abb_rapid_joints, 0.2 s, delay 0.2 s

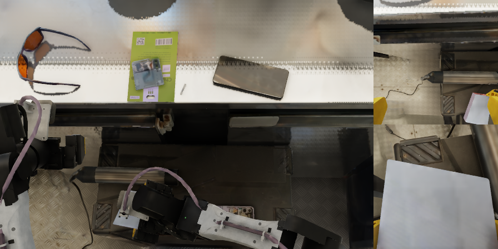R joints 71 120 85 -17 -4 -8, 159 200 68, 12 61 -79, 98 -18 2, 90. L joints 13 76 98 -85 5 12, 266 355 311, 47 2 -88, 0 -100 -2, 94. Camera 32 11 1111, 33 7 -94, 2 -100 -7
T_ROB_R: MoveAbsJ [71.3,120.0,85.0,-17.3,-4.1,-7.7], vmax, fine, tool0;
T_ROB_R: g_MoveTo 90.1;
T_ROB_L: MoveAbsJ [12.9,75.7,98.0,-84.9,5.5,12.2], vmax, fine, tool0;
T_ROB_L: g_MoveTo 94.0;

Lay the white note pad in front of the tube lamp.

T_ROB_R: MoveAbsJ [70.2,126.4,88.8,-15.6,-11.2,-15.2], vmax, fine, tool0;
T_ROB_R: g_MoveTo 78.4;
